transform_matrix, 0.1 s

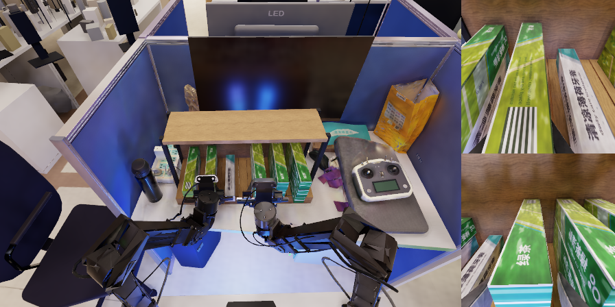R 382 -54 160, 100 -2 -9, -2 -100 0, 58. L 401 129 118, 94 0 -34, 0 -100 -1, 34. Camera -84 36 849, 66 1 -75, -1 -100 -3
right matrix: 0.094 -0.022 0.995 0.382 0.000 -1.000 -0.022 -0.054 0.996 0.002 -0.094 0.160; gripper: 0.058
left matrix: 0.342 -0.002 0.940 0.401 -0.010 -1.000 0.001 0.129 0.940 -0.009 -0.342 0.118; gripper: 0.034

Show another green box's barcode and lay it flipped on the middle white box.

right matrix: 0.097 -0.005 0.995 0.398 0.009 -1.000 -0.006 -0.053 0.995 0.009 -0.097 0.160; gripper: 0.051
left matrix: 0.347 -0.005 0.938 0.399 -0.013 -1.000 -0.001 0.128 0.938 -0.012 -0.347 0.112; gripper: 0.054
